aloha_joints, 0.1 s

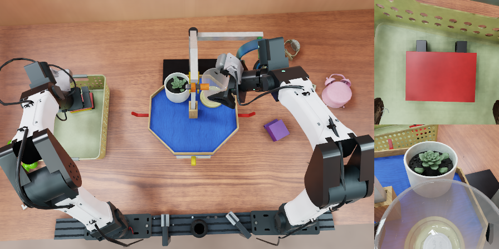R joints 10 103 76 -31 -52 -47, 389 -51 186, 19 83 -53, 96 -27 -8, 89. L joints 23 109 74 -34 5 12, 400 411 72, 37 7 -92, 18 -98 0, 93. Camera 33 31 895, 32 0 -95, -2 -100 -1
[0.406, 1.894, 1.292, -0.586, 0.088, 0.216, 0.99, 0.180, 1.796, 1.325, -0.550, -0.912, -0.812, 0.95]

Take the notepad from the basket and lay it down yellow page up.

[0.412, 1.873, 1.156, -0.391, 0.114, 0.211, 1.00, 0.176, 1.792, 1.334, -0.559, -0.906, -0.826, 0.96]
